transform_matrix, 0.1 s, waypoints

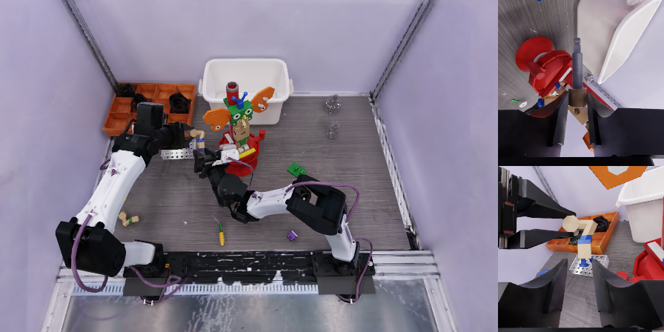R 311 150 215, 91 38 18, 42 -82 -39, 35. L 360 190 246, 68 -20 -71, 73 3 69, 24. Camera -171 7 968, 49 -1 -87, -1 -100 0
right matrix: 0.005 0.421 0.907 0.311 -0.428 -0.819 0.382 0.150 0.904 -0.390 0.177 0.215; gripper: 0.035
left matrix: 0.115 0.728 0.676 0.360 0.980 0.028 -0.196 0.190 -0.162 0.686 -0.710 0.246; gripper: 0.024

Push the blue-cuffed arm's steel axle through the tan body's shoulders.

right matrix: -0.007 0.415 0.910 0.329 -0.405 -0.833 0.377 0.154 0.914 -0.366 0.174 0.217; gripper: 0.034
left matrix: 0.118 0.728 0.675 0.360 0.979 0.027 -0.200 0.189 -0.164 0.685 -0.710 0.245; gripper: 0.007
